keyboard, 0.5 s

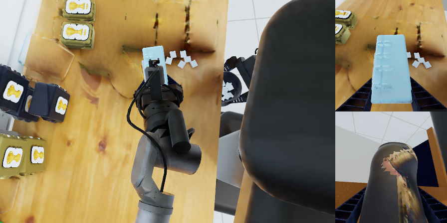R 190 965 230, -67 67 -32, 44 0 -90, 91. L -30 785 220, -11 62 78, 99 0 14, 57. Camera 873, 0 99 16, 100 0 0

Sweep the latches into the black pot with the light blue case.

R> x41 L> a14 w2 q3 x41
